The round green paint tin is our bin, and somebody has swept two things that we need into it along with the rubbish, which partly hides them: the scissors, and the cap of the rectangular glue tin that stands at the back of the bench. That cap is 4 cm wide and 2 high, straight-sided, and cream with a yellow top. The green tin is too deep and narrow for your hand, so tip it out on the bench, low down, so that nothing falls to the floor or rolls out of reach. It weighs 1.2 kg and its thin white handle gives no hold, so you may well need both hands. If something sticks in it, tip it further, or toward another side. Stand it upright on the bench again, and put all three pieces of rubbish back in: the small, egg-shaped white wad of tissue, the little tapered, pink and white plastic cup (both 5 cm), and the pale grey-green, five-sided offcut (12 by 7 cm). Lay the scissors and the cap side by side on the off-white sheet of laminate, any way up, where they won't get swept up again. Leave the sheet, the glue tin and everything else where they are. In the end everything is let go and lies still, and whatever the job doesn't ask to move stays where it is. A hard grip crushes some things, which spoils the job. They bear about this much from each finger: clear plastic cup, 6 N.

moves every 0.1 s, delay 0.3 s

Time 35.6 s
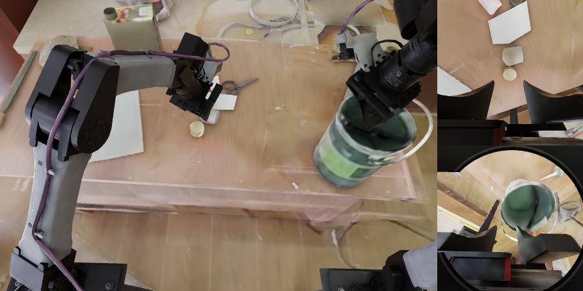C560 R577621335487598516577500563049 L483668376523590538586500449069

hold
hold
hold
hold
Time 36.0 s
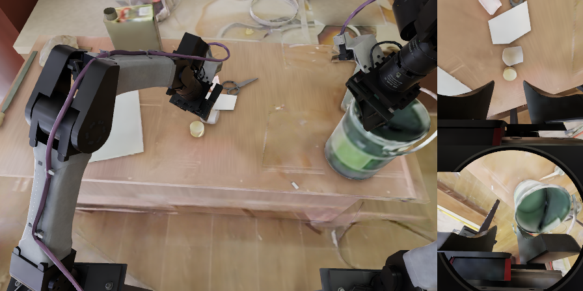C560 R577622334487598516577500563049 L483668376523590538586500449069

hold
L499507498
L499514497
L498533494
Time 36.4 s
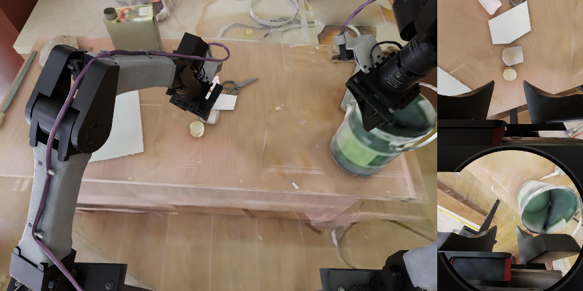C560 R577622334487598516577500563049 L483668376523590538586500449069

L495552486
L492557480495500502500
L491552478494500503500
L494533485496500502500
L497519490
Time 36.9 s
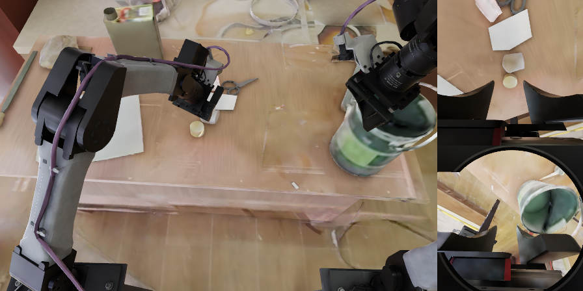C560 R577622334487598516577500563049 L484675378525587542586500449069

L498512493
L499510495
L499509495498500501489
L500506497499500500489
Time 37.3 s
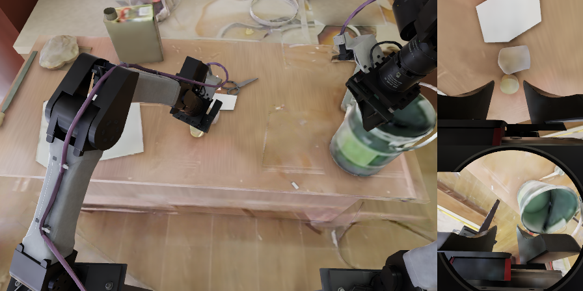C560 R577622334487598516577500563049 L483684376523589539586500449069

L501502498500500500493
hold
hold
hold
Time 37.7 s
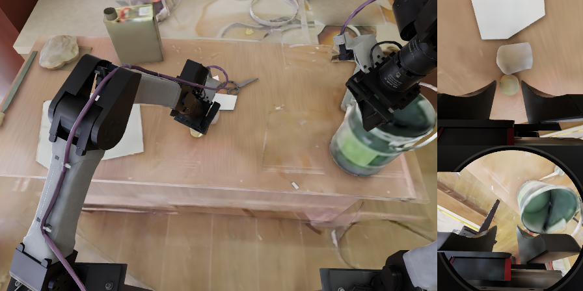C560 R577622334487598516577500563049 L482687375523590538586500449059

L501501499500500500465
L501501499500500500465
L501501499500500500480
L501501499500500500483
L501501498499500500483
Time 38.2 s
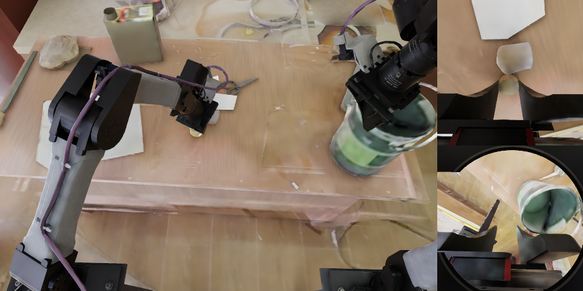C560 R577622334487598516577500563049 L482687375523590538586500449044

L500501498499500500483
hold
hold
hold
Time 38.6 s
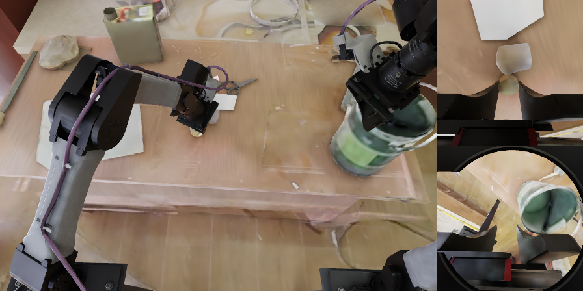C560 R577622334487598516577500563049 L483686375523590538586500449043

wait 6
R492502504500499501500 L500492500
R484504508501498502500 L500482500
R463508519502495504521 L499459501
R445511527504493506521 L498437503
R430512534504492508512 L488427512506496497490
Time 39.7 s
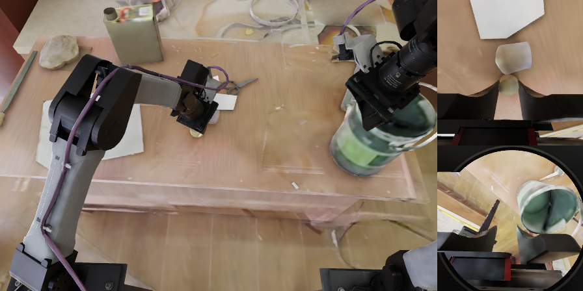C560 R577622335487598516577500563049 L483687374522590537586500449043

R426508538506493509500 L478421523511492495490
R425507540507493510512 L455439523510486496490
R425508538506493511512 L430464514506481498490
R426513537506493511507 L415487505502478499490
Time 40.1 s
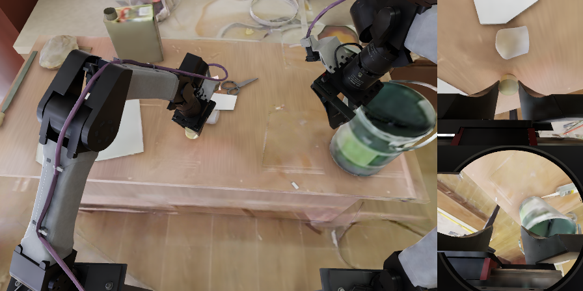C560 R562629344481597517571502571069 L480677370519593532586499449043

R427517536506492511500 L414495502502478500490
R428521534506491512500 L417490504503478500490
R429524533506490512500 L419484507505479500490
R429526532506489512500 L419481508506479500490
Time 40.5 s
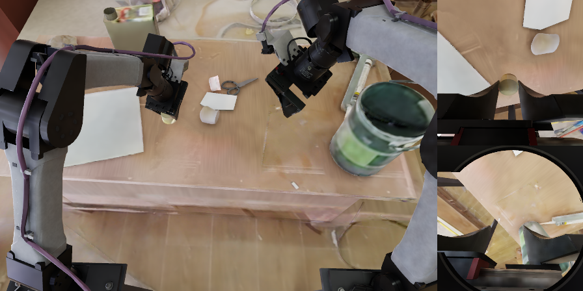C560 R540637358470593521563502577080 L459670375515591538594499467043

R428527531506489512500 L417483507506478501490
R427528530506488513500 L417485505505478501490
R427527530507487513500 L417486505505479501490
R432524527506488512500 L425493505505481502490
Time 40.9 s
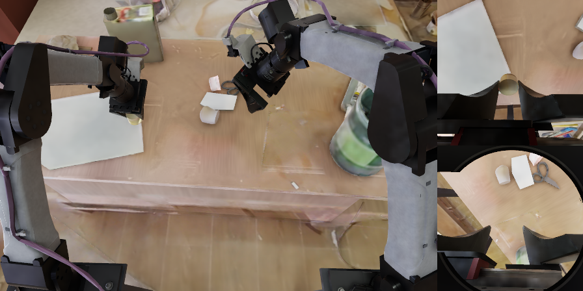C560 R520649371459588524554502584080 L433671377505592540600498490043

R437520524506488511500 L431499507504483502490
R450511518506490509500 L455517510504488502490
R462503511505492507500 L473535508503493502490
R474494505504494505500 L488536503501497501490
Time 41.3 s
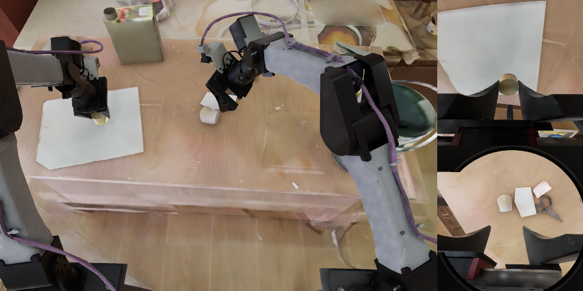C560 R501663382447581524545503589081 L408671377496591541599499513043

R481489502503496503500 L494528499
R485489499502497502500 L495514501
R486492498502497502500 L495506501
R487494497501497502500 L495503501
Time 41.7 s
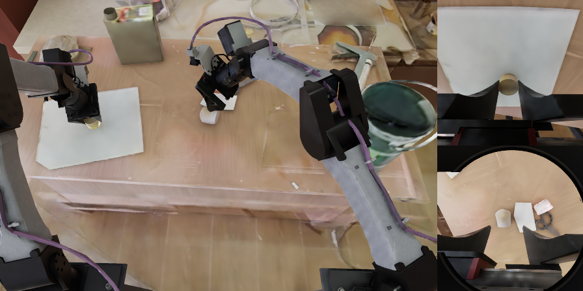C560 R493667387441577524540502592081 L400682379492590542598499521043

R487495496501497501500 L495501500
R489496497501497501500 L495501500501499501530
R493497498 L495500500501499501530
R497499499 L495500500501499501523
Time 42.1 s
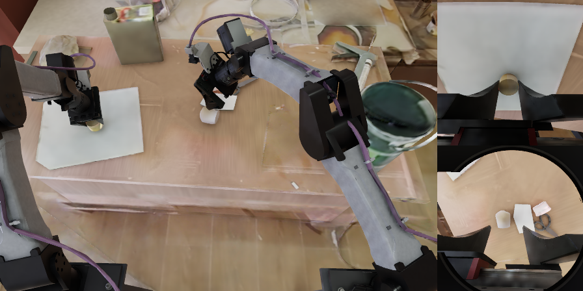C560 R492666387440577524539502592081 L400684379492590543598499521043

R501500501 L495500500
R502500501 L496500499
L496501498
L496501497
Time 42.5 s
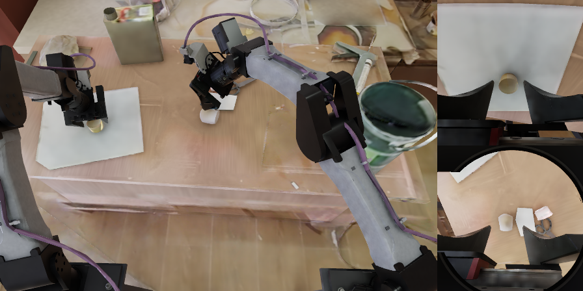C560 R489665386439576523536501593081 L399684380492590543598499521072

L497501497
L499501497
L500501498
hold
